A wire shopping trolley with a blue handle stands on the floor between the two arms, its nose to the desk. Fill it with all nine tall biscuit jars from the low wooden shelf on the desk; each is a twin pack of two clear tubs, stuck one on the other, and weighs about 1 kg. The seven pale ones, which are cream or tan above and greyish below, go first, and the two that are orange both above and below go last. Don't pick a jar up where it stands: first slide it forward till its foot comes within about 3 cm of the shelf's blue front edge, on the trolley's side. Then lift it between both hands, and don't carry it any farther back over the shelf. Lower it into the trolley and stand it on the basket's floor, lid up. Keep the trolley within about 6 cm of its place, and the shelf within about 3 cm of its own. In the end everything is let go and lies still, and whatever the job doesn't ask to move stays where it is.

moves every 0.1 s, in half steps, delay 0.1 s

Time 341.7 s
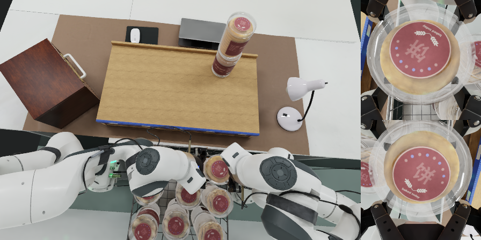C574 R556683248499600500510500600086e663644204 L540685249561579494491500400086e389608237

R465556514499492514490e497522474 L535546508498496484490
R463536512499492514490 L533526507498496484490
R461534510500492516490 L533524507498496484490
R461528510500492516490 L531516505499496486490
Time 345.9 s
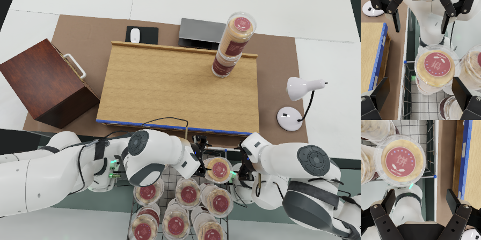C574 R565682260482598504510498599087e671662203 L540676262569572493492499400088e386607240

R529402642495492490500 L484456636503498506500
R530404646495492490500 L488458632503500506500
R532406649495494492500 L494460631503500506500
R532408653495494492500 L498462631
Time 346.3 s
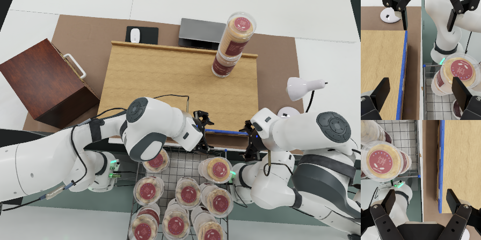C574 R567670277478598504510498600087e668649206 L541664282570571495493499400088e387607242

R531432619495494490500 L496486595501500506500
R533434621497494488500e429388536 L498484593
R534430629499494490500e426390542 L498478597501502506500
R538422645499494492500 L500464613501502506500
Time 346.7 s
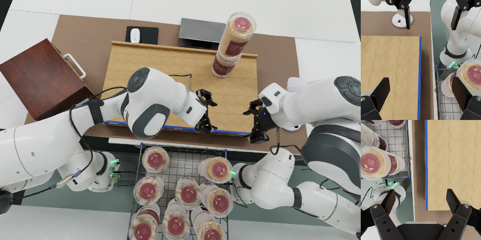C574 R568660291475597502509500600087e663638211 L543655297570571495494500400088e392605246

R537440621499496490500 L495478589
R538438629499496488500 L498476593
R537436637499496488500 L500472597
R538426653499494490500 L500460611
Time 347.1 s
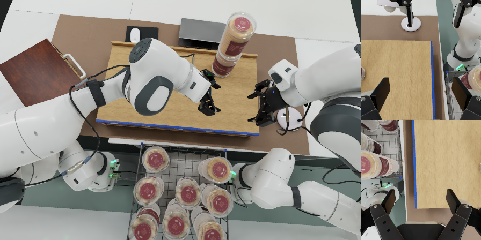C574 R570651304472596503510500600087e659630216 L544647311570571496494500400088e398605252

R535444625499494488500 L497474585
R533452619499494488500 L499480581500504504500
R532458613499494486500 L500486574
R537456617499494488500 L498482577
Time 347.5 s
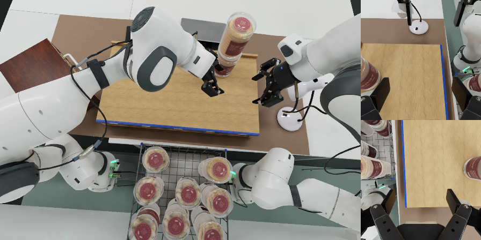C574 R571642318468595503510500600087e654623224 L546640325570571496494500400088e404605258

R539458625499494488500 L497482587
R540460627499494488500 L498482591
R540464627499494488500e407434574 L500484595500502502500
R538468627499494488500e401436575 L500488597
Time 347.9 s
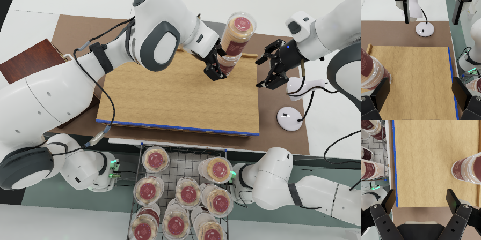C574 R573637331465594503510500600087e649617232 L548635337570571496494500400088e410605265

R535470625499496488500 L502490596
R533472623499496490500 L502490596
R531476623499494490500 L502494596
R531480625499494492500 L502496598
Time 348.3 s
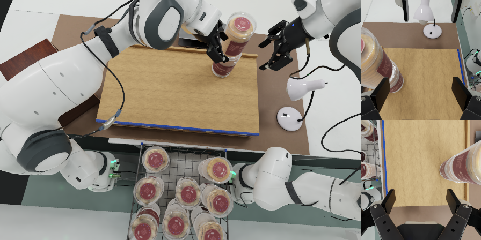C574 R576633346464593504510500599087e642612240 L550632351570571497495501400088e417608274

R531482625499494492500 L503498600
R533486625501494490500 L503500602498504500500
R533486619503494488500 L501502602
R532486607504494485500 L500504595
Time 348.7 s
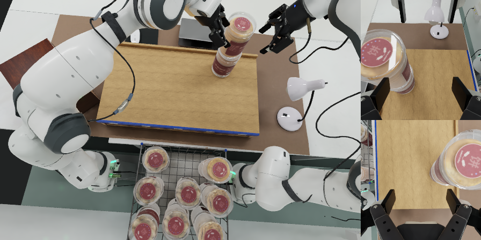C574 R578633362459591502510503600087e634609251 L552631366570571496495500400088e424613284

R529484585504496483500 L498502577
R530480571506496481500 L497500563
R528478559508494481500e344484547 L494498553
R527474549510494481500e388490540 L489498545
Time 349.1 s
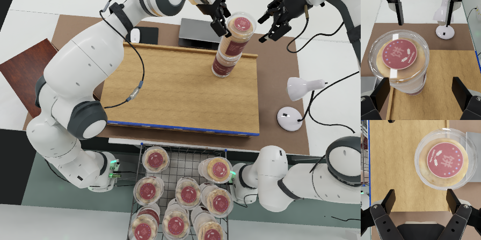C574 R579635374455589500510506599087e623607260 L554632376570571496494500400088e431620293

R529472541512494479500 L486498542
R519464528512492479500 L484498538
R516458518512490485500 L482498534
R528456515511492487500 L479498532
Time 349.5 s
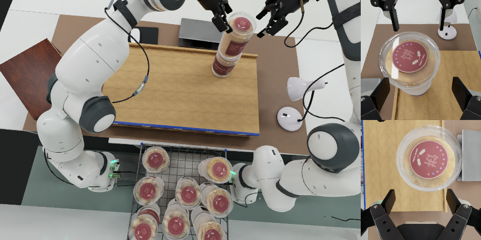C574 R579637381458591500510505599087e615607266 L555632381570571495493501400088e434625298

R532454515511494489500 L479498532
R532452517511494491500 L479498532
R532450513511494493500 L479498526
R531448509511496493500 L478498520
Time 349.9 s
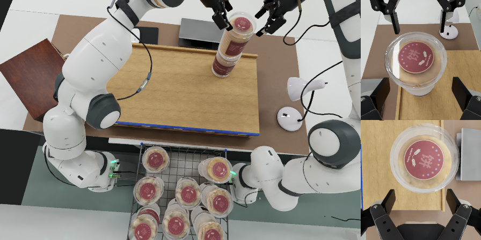C574 R579638383459591499509505599087e617608269 L556633384570571495492501400088e436628301

R531446505511496491500 L476496517
R532446503511496489500 L473496513
R530446501513496489500 L473496511
R530444501513496489500 L473496511
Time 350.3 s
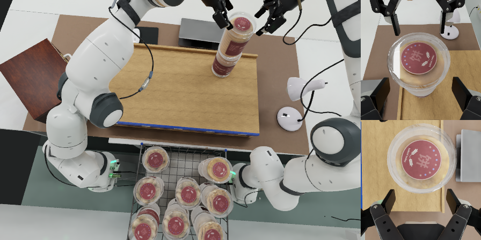C574 R579639384458591499509506599087e619609271 L556633385570571495492502400088e437630303

R528448499511498491500 L475496509
R522456500509496493500 L482496504
R514470501508498495500 L492496497
R506484501506498495500 L499496492
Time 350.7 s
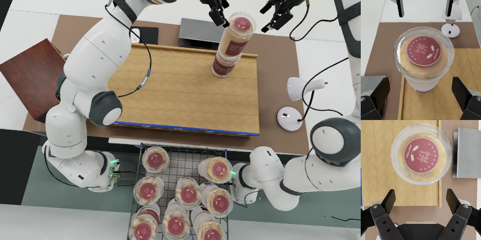C574 R582633384461592501509502600087e619609271 L553633387570572496493500400088e436630304

R502498502 L503496490
L501496492
R500504500 L500498496
R502504500
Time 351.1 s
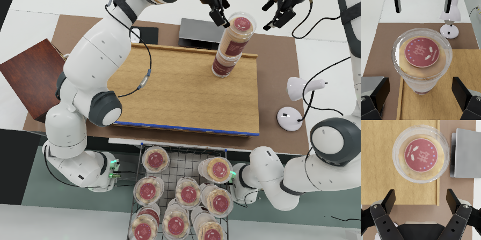C574 R583631384462592503508500600087e619609271 L553632386570571495493500400088e436630304

R502504500
R502504500
hold
hold
R500504500
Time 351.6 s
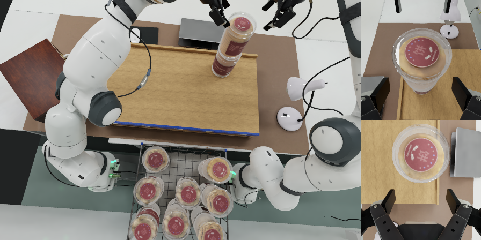C574 R583631384462593503508500600087e618609271 L553632386570571495493500400088e436630304

R500504500
R500504500
hold
hold
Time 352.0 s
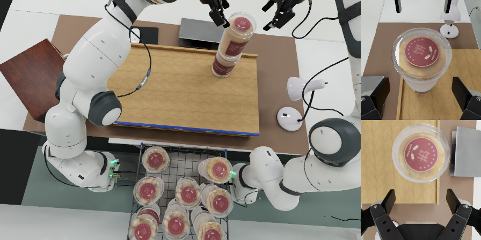C574 R583632384463593503508500600087e618609271 L553632386570571495493499400088e436630304

hold
hold
hold
R500518500 L500518500
R498538500 L500536500
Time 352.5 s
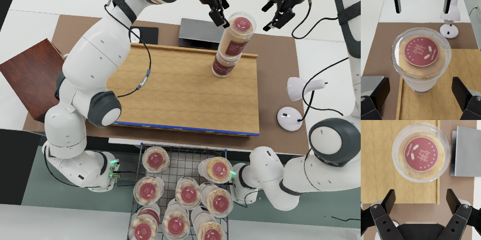C574 R583632384463593503508500600087e617609270 L553633386570572494493499400088e436629303

R492562499 L504560500502502500500
R486572498 L506572499
R486562498e471486473 L506558497
R476552499e472490479 L514546497
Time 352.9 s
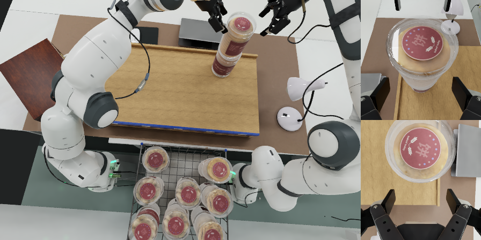C574 R584640384463593503507500600087e616607267 L554641386568573494494498400088e434627301

R466538500 L520532496
R462528500 L526524497
R468516499 L524516499504502496500
R468506501501500506500 L526506501504502496500
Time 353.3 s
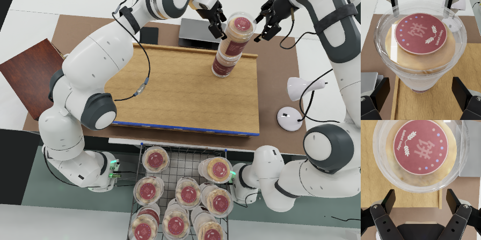C574 R581647384465594502508500600087e612606265 L555647385568573494493498400088e434626300

R468496501501500506500 L530500503504502496500
R464490502501498508500 L533496505506502495500
R462488502501498508500 L537496506506502495500
R458488502501500508500 L541496510506500495500
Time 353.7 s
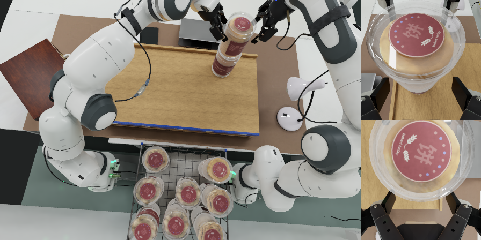C574 R579649384465594502507500600087e611606265 L556648384568573493493498400088e434626300

R460488504501500508500 L544496513506500495500
R464488504501502508500 L540498516504500496500
R470488503499502508500 L536500518
R476488503499504508500 L532500517
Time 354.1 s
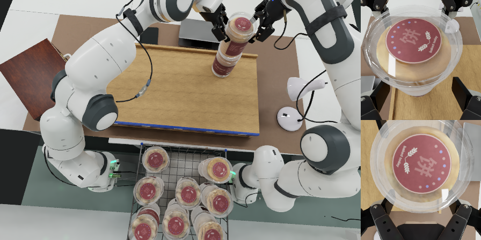C574 R576649384465594503506499600087e611606265 L558648383568573493492498400088e435627300

R478488500499504508500 L530500515
R478486500499504508500 L530500513
R478486500499504506500 L527500511
R482488502499504506500 L525498509
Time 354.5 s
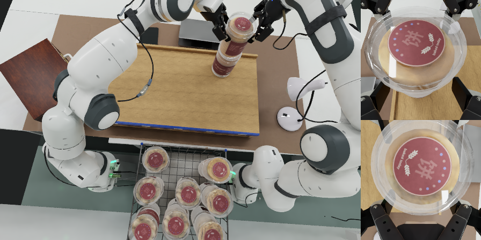C574 R575649384464593502506500600087e610606265 L559648384569572493492498400088e436628301

R486490501 L519492508
R488490501 L513486505
R490490499 L506482501
R488490499 L504484500
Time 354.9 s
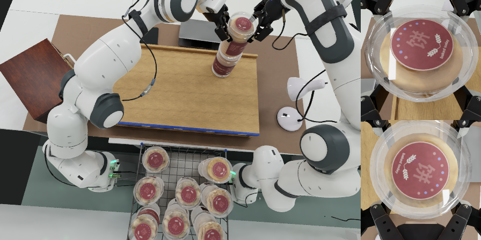C574 R575649385464593503508500600088e610606265 L562650385569572493492498400088e438631303

R486490498 L504484500
R486490498 L504484498
R486490498 L504484498
R488490497 L504484498
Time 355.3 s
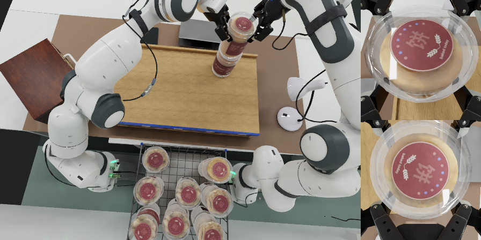C574 R575649385463593503508500600088e610606265 L562650386568573494492499400088e439631303

R488490497 L504484498
R488490497 L504484498
R488490497 L504484498
R488490497 L504484498
R488490497500498502490 L506484497502498496490
R486490498500498502490 L506486497502498496490
R485484488500498502490 L505480487500498496490
R485480475498498502490 L504476477
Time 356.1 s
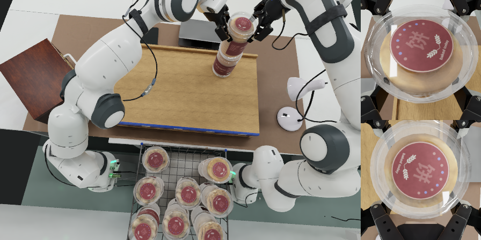C574 R575649385463593503508500600087e610606265 L562650386568573494492499400087e439631303

R483482456496498502490 L503476451498498496490
R481486456 L499482456
R476494440494498503490 L496488440496498498490
R474498422496498502490 L494492422
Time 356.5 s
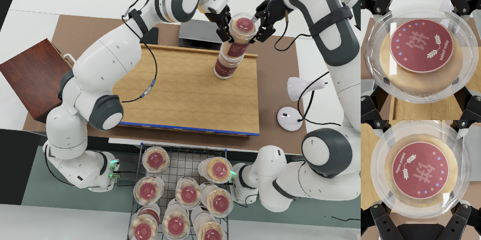C574 R576646381464593502509501600087e612605262 L562648382568573493491499400087e438629301

R474498402497496506490 L493490400498496496490
R474494402499496510490 L496486402499496494490
R470492393501496514490 L493484392499496492490
R468494387501496514490 L492486386499498492490
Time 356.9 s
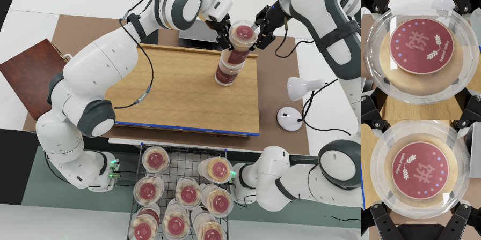C574 R575647372467594500509503600087e620606256 L562648373566574492492497400087e434622294

R468500393501496510490 L491490392501498492490
R468502389503496508490 L492494388501498492490
R468506387503496508490 L492496386501498492490
R468506393505498506490 L493498392501498492490
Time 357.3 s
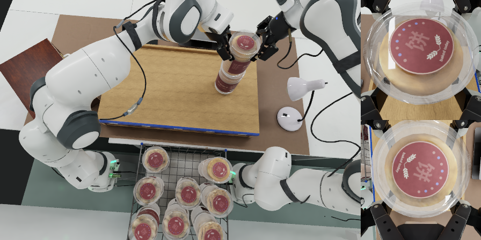C574 R574646359464593499509504600086e632608247 L560647360566575492492496400087e428615285

R468508389505498506490e563530415 L492498388501500492490
R468508387505498506490e559532413 L492498386503500490490
R471508395504498504490 L493498394503500490490
R470508393504498504490 L495498392503498490490
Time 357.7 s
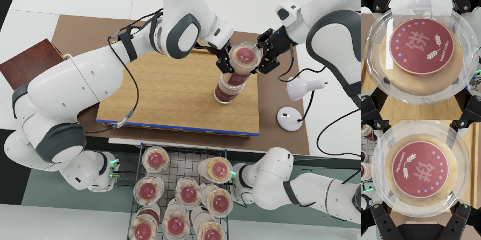C574 R573646345463593499509505600086e639611238 L559647346566575492492496400087e423610277

R470508389 L494498388501498490490
R471508395 L495498394501500490490
R472508390 L496498390501500490490
R472510388 L496498388501500490490
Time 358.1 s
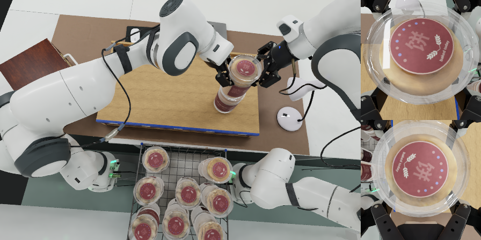C574 R572645332463593499508505600086e645615228 L558647333566575492492496400087e417607270

R473510396 L497500396501500490490
R473512394 L497500394503500490490
R470512393506498501490 L497500392503498490490
R472512402506498501490 L496500402503498492490
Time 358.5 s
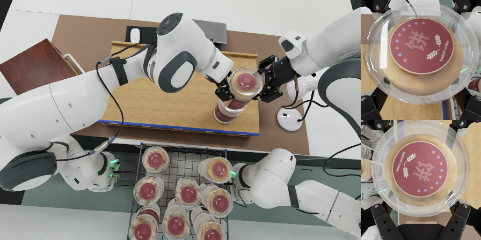C574 R571645319463593499509505599086e650621220 L557647320566575492492496400087e412606263

R468504405504498504490 L496492404501498492490
R464496409504498504490 L496484408501498492490
R458472426504496504490 L500460424501498492490
R452450443505496506490 L504438439501498494490
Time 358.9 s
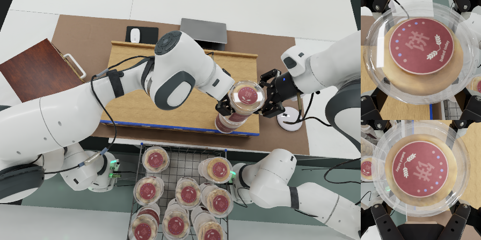C574 R571644306464593499509505599086e653626214 L557646307567574491491496400087e407605258

R425454458505496506490e475484491 L479442454502496498490
R398462467504496504490e464470500 L456450462502496502490
R401478478504496502490 L459466474
R388492486504496502490 L444482480502496502490
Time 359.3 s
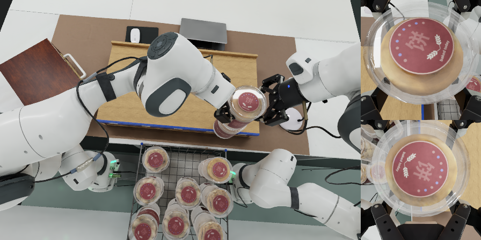C574 R566637298462593500510504599086e654627212 L552639299565575491491497401087e402604254

R376504491504494500490 L432494485504494504490
R385508498502494500490 L441500492504494502490
R375512495502494500490 L432504489504494504490
R366514492 L424506488505494506490
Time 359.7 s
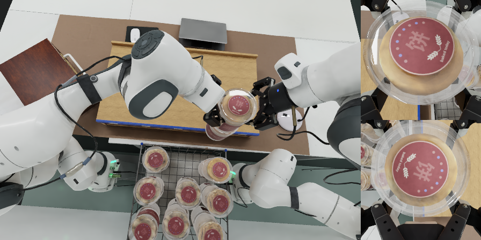C574 R557635295462593501509503600086e651625212 L543637296562578491490497401086e396605249

R383512494 L440506488504494504490
R377512493 L434506487504494504490
R370512492502496502490 L430506485504496504490
R387512494 L447506490504496502490
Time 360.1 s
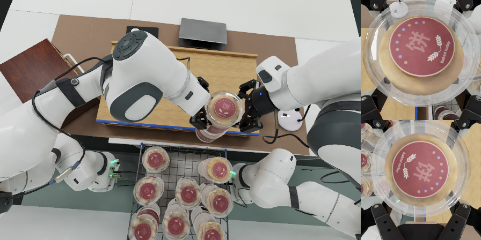C574 R547636293463593501509503600086e648622214 L532637294558581492491497400086e389606244

R380512491 L438508484506496503490
R374512485 L434508481506494503490
R392512491 L452508485506494501490
R397512475 L456508468504494504490
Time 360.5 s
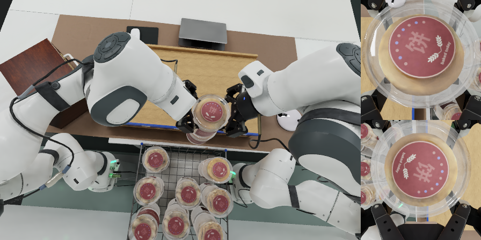C574 R537636290463593501509502600086e645619215 L521637291553584492491497400086e383608239

R401512460 L461510454505494506490
R413512441 L473510434505496506490
R424514430 L484512421507496505490
R435516422 L497514416507494505490
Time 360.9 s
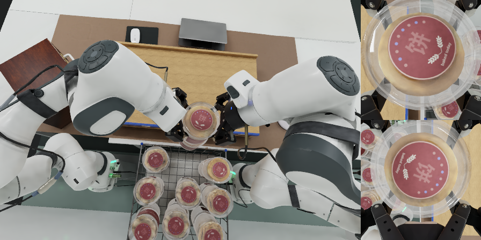C574 R529637283464593501508502600086e644618216 L513638284547588492491496400086e379610235

R447516419502498504490 L507514413506496503490
R453518420503498506490e507518471 L515514414506496503490
R458518424503500508490e509520471 L519516417506498503490
R458518428503500508490 L522514423506498503490
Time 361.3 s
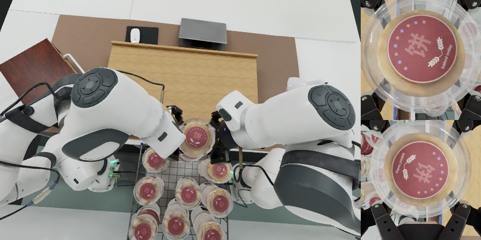C574 R526638269466594500507502600086e645620214 L510638270542591493492496400086e376612231

R459516432503500510490 L522514427506498503490
R457522440503500510490 L521520435506498501490
R458528444503500510490 L522526439506498501490
R458550466503500508490 L524548461506498499490
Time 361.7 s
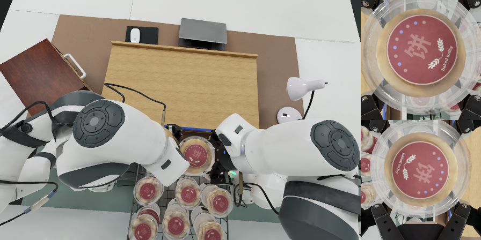C574 R526639257466594500507502600086e648624210 L509640258537593494492497400085e375613229

R458570484503500508490 L524568481506498497490
R458592504503500510490 L524590501505498493490
R460606516505502510490 L526604513505498491490
R460582520505502510490 L528580515505498487490
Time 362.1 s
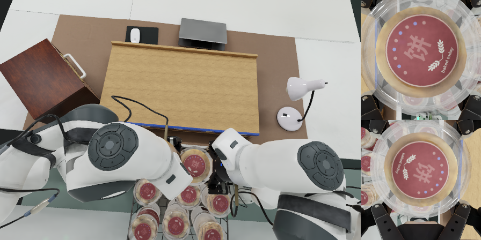C574 R525647251467594499506503600086e651627209 L508648252531595494492496400085e374614228

R460582520505500512490 L530580517506498483490
R460582520505500513490 L532580517506498481490
R460574520505500513490 L532572517504498481490
R460582520505500513490 L532580517504500481490
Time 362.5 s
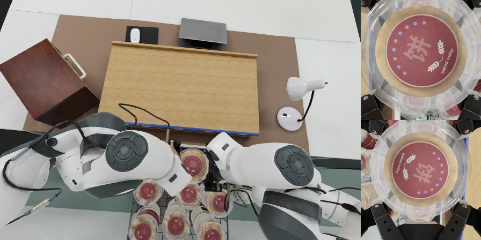C574 R525660251468595499507503600086e654629208 L508661252529595495493497400084e373614228

R460586520505500513490 L532584517504500479490
R460578520505498513490 L534576517504500479490
R460582520508498515490 L534580517504498479490
R460584520508498515490 L534580517504498479490
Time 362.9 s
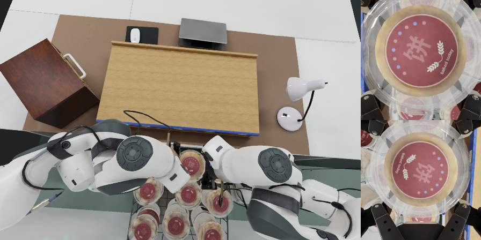C574 R525673251469595499508504600086e655632207 L508674252528596495493497400083e372615227

R462562520508498517490 L536560516504500477490
R462562522508498517490 L538560516504500477490
R464562522508498517490e494506483 L538560518504500477490
R464566522508498517490e492504483 L540564518504500477490
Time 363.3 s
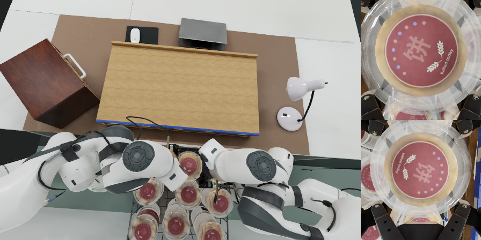C574 R525685251469595499508504600086e657633207 L507686252528596495493497400083e372615227

R466568522508498515490 L542566518504500477490
R468562523508498515490 L544560519504500479490
R470552523508498515490 L544550519502500480490
R470532523506498515490 L544530519502500480490
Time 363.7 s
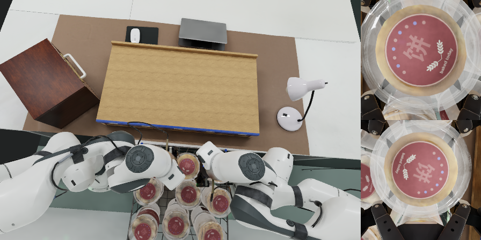C574 R524697251468595499508503600086e657633207 L507698252529596496494498400083e372615227

R474522523506498515490 L538520520502500480490
R476514523507498513490 L534514518502500480490
R480510522507498513490e494506483 L528510519502500482490
R480504522507498513490e491508477 L528504519502500482490
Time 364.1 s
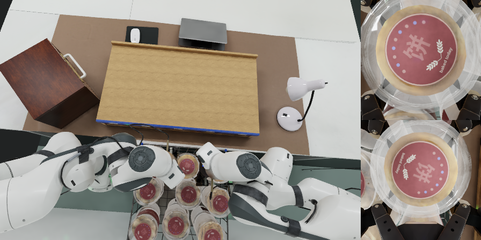C574 R525704251468595499508504600086e657633208 L507704252530595496493497400082e374614229

R482502522507498513490 L524502522502500482490
R489500525509496513490 L523502524504500481490
R493500529509496511490 L519502526504500481490
R495502529509496511490 L515504527504500483490
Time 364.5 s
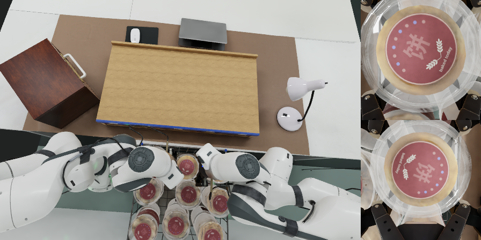C574 R524706250467594498508505600086e657634206 L507706251531595495494497400082e374613229

R499504526509496511490 L511506527504500483490
R499502528511498511490e475560400 L511502527504500485490
R499496532513498509490 L513498531504500485490e498508480
R502494534513498507490 L516498533504498485490e500508480
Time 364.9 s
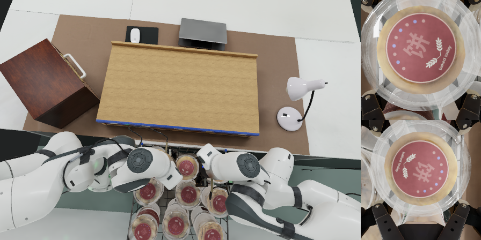C574 R524707249465594497508506599084e655636201 L506708250531595495493497400081e374613229

R500494534513498507490 L514498533504498485490
R498494534511498507490 L514498533502498486490
R498494534511498507490 L512498533503498488490
R498494534511498507490 L512498533503498488490
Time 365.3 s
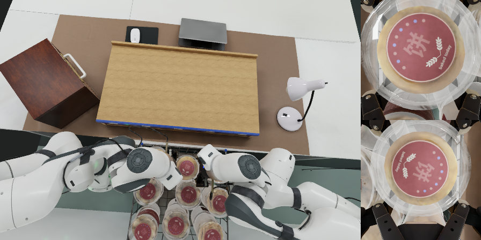C574 R525708249465594497508506600084e655640196 L507707250532595495492497400081e374613229

R498494534511498507490 L512498533503498488490
R498494534511498507490 L512498533503498488490
R498494534511498507490e494512483 L512498533503498488490
R498494534511498507490e494512483 L512498533503498488490
R498494534511498507490e494512483 L512498533503498488490
R498494534511498507490e494512483 L512498533503498488490
R498494534511498507490e494512483 L512498533503498488490
R504494516511498507514 L500498516503498488514
R512494499511498507500 L488498499503498488507
R528484497511498507500 L482488500503498488507
R549478509512498503500e453708356 L471482511505498489500
